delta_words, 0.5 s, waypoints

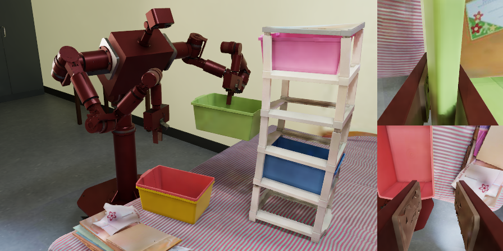R -135 576 1402, 0 100 0, -44 0 -90, 26. L 213 508 1744, -16 95 -28, -52 -32 -79, 8. Camera 1000, 0 34 94, 100 0 0

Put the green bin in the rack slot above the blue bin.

R close 1 L right 20 down 3 near 10 tipaway 1 tipright 1 close 8
